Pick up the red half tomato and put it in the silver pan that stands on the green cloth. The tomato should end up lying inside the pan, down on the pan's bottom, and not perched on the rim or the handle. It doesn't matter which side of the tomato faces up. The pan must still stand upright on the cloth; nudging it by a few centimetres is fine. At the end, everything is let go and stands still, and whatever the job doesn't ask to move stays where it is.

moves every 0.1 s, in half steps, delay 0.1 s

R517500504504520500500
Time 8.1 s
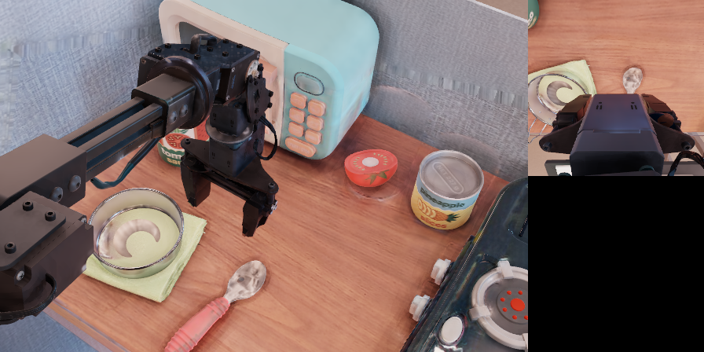C552 R490632340494599490417501556052

R528498511512540501500
R552496512514548500500
R570494516514550498500
R589496519514550496500
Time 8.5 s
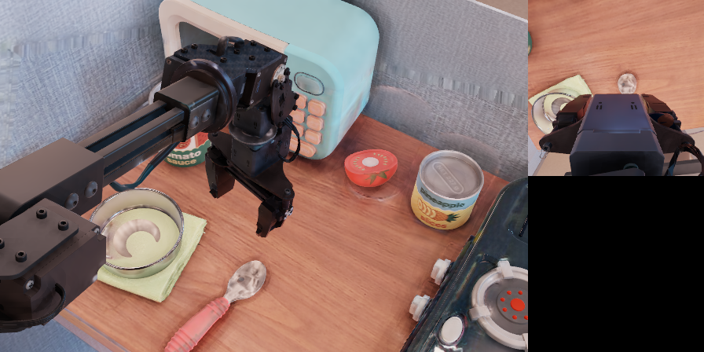C552 R497631341494600496433498574052

R599498522514550498500
R602498542514550496500
R598502557511550495500
R576512575512548497500
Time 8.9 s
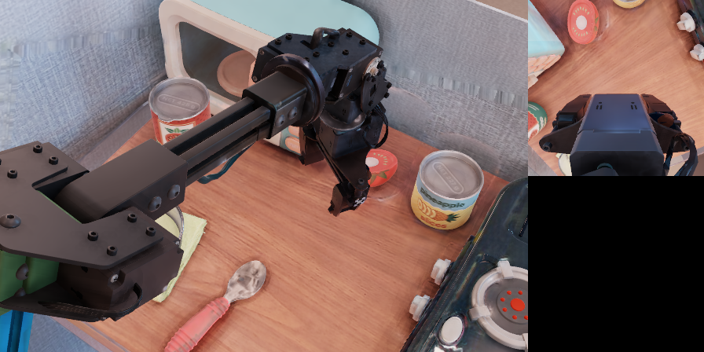C552 R517629348500600509464491593052

R557520588510546497500
R536536578504528498500
R518554566500510500500
R503562544
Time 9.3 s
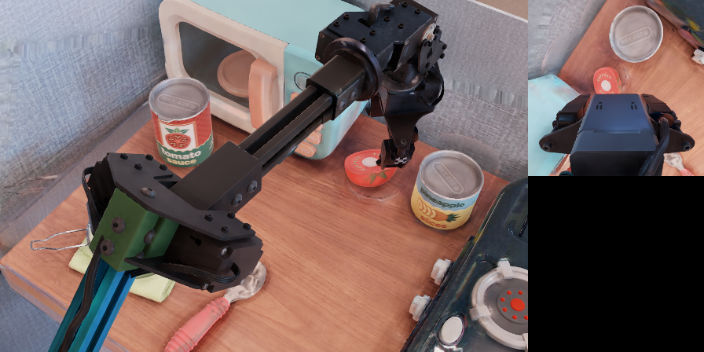C552 R530631362506598516492484598052

R492562531
R488540520
R490522515
R491508511
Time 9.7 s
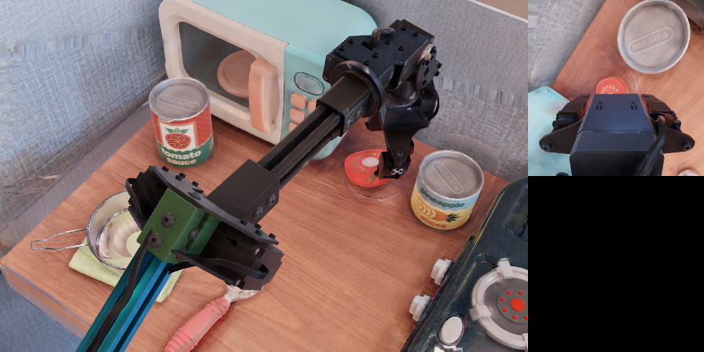C552 R531641366504599513493487599052

R491502511
R491500511
R493500511
R491500511
R491500511
R493500509
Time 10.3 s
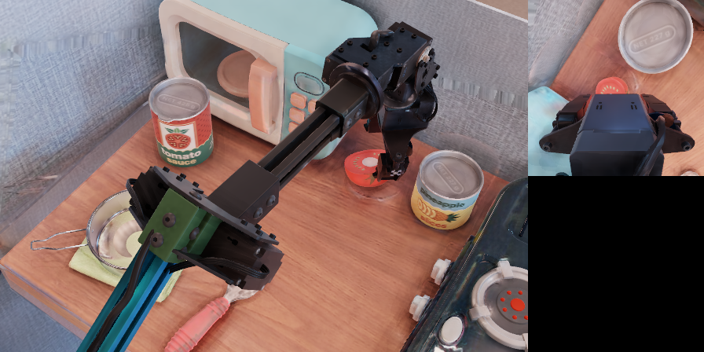C552 R531641366504599513493487599052

R497500506
R498500502
hold
hold
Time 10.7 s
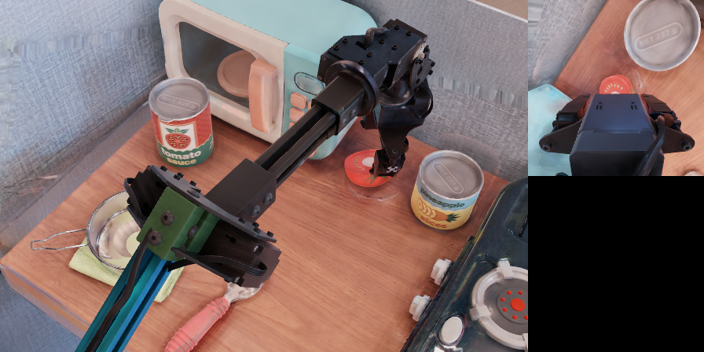C552 R530641367504599514492486599052

R498510500
R498522498
R498528500
R498528502
R499524504
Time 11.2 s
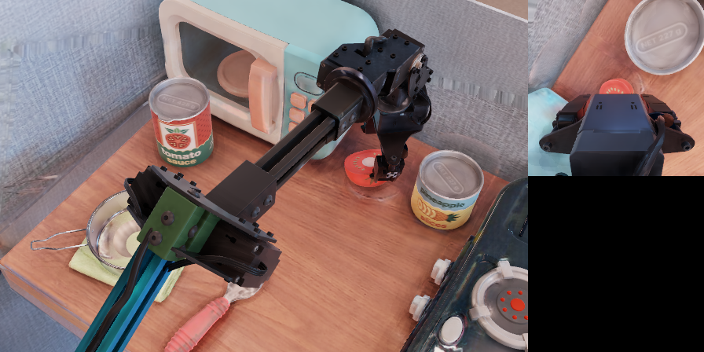C552 R530644368505599515492485599052

R498526502
R500520502
R500516504
R500516504
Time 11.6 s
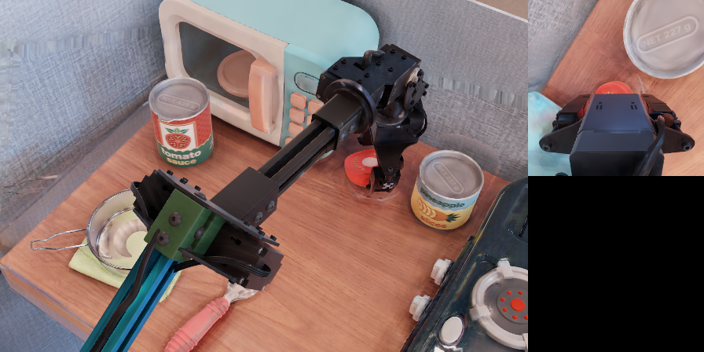C552 R530649368504599514492487599052

R502516504
R500510504
R500506502
hold
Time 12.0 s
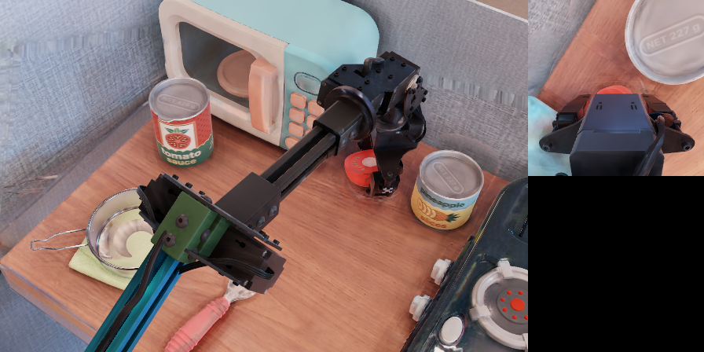C552 R530652368504599513492487599052

hold
hold
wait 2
R498500500500500500460
R498500500500500500460
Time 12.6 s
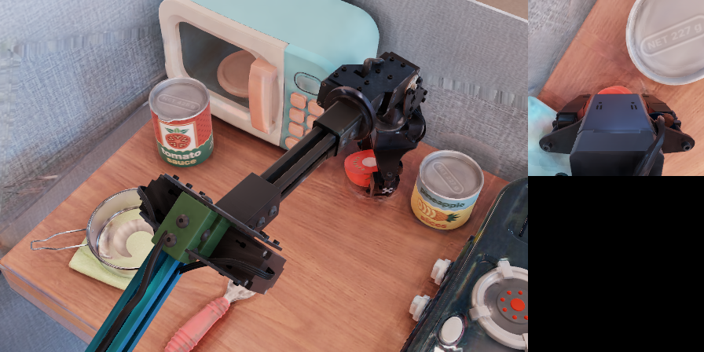C552 R530652368504599514492487599048

R500500500500500500460
R500500500500500500460
R500498500500500500460
R499482494
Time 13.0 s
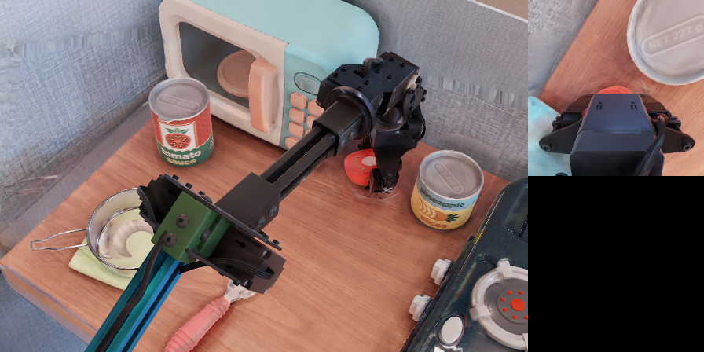C552 R530652369504599514492486599045

R499464488
R488446471
R484426454
R463426428500500500490
R445432410498500498490
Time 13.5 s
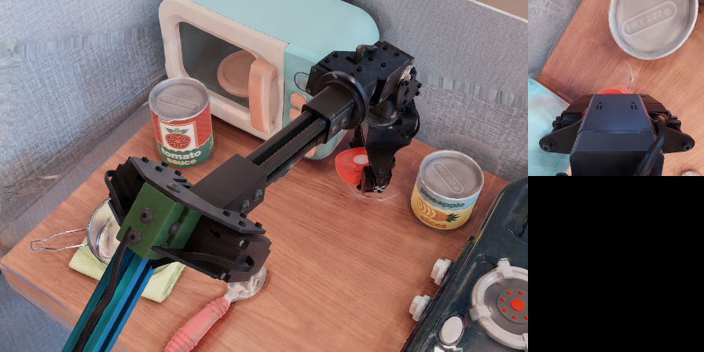C552 R526644362503599512492488599045

R414448424496500500490
R395460450496500499490
R381474470494498499490
R364482491492494501490
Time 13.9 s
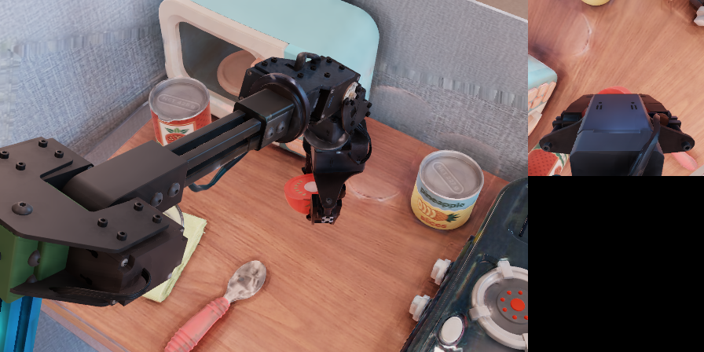C552 R510637348502600508496493600045

R362486495494492501490
R362490493494492501490
R372492494492492501490
R380496495492490503490
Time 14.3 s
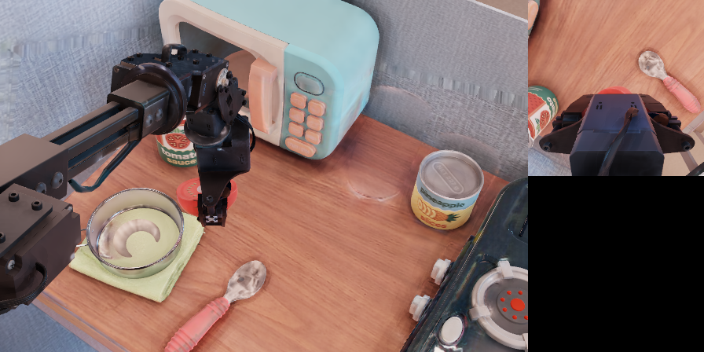C552 R484636347501600502496498600045

R408512493494492501490
R433528492496494500490
R465526494
R485520494
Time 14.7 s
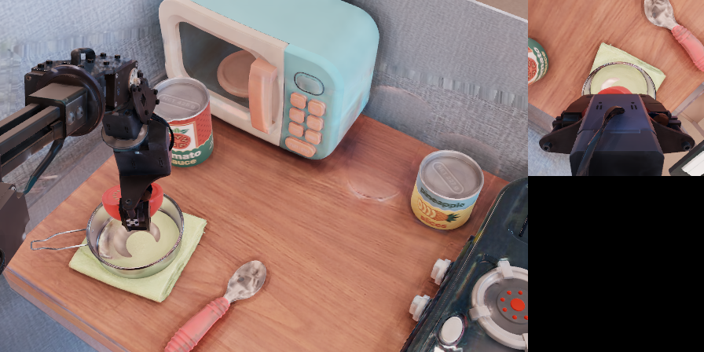C552 R469638346500600500494500600045

R497512494
R500506496
R500504496
R500504496
